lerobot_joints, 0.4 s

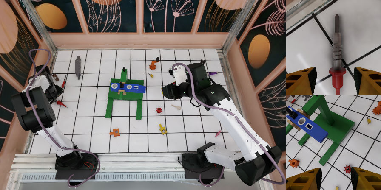R joints 27 65 66 -45 -16 3, 265 -123 268, 49 55 -67, 56 -79 -24, 37. L joints 23 105 68 -41 -10 -35, 331 476 54, 13 24 -96, 85 -52 -1, 45. Camera -167 -5 967, 49 -1 -87, -1 -100 1
{"right_j1.pos": 27.1, "right_j2.pos": 64.5, "right_j3.pos": 65.7, "right_j4.pos": -45.1, "right_j5.pos": -16.2, "right_j6.pos": 3.2, "right_grip.pos": 39, "left_j1.pos": 22.9, "left_j2.pos": 104.7, "left_j3.pos": 68.5, "left_j4.pos": -41.2, "left_j5.pos": -10.1, "left_j6.pos": -34.7, "left_grip.pos": 48}

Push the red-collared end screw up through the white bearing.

{"right_j1.pos": 27.1, "right_j2.pos": 64.5, "right_j3.pos": 65.7, "right_j4.pos": -45.1, "right_j5.pos": -16.2, "right_j6.pos": 3.2, "right_grip.pos": 40, "left_j1.pos": 23.9, "left_j2.pos": 108.8, "left_j3.pos": 66.9, "left_j4.pos": -34.6, "left_j5.pos": -9.3, "left_j6.pos": -34.1, "left_grip.pos": 49}
